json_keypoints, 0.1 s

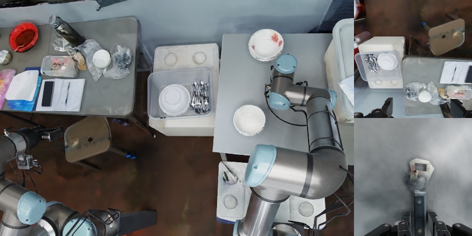R 651 -386 14, 1 0 -100, -67 74 0, 31. L 377 455 416, 49 0 -87, 0 100 0, 88. Camera 169 -202 1313, 26 20 -94, 5 -98 -19
{"right": {"points": [649.8, -386.0, 134.4, 668.0, -404.9, 14.6, 633.5, -367.1, 14.3]}, "left": {"points": [318.9, 454.8, 520.5, 377.4, 508.9, 415.9, 377.0, 401.3, 415.3]}}

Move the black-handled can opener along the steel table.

{"right": {"points": [649.4, -387.0, 146.4, 656.5, -394.3, 26.4, 642.9, -379.3, 26.3]}}
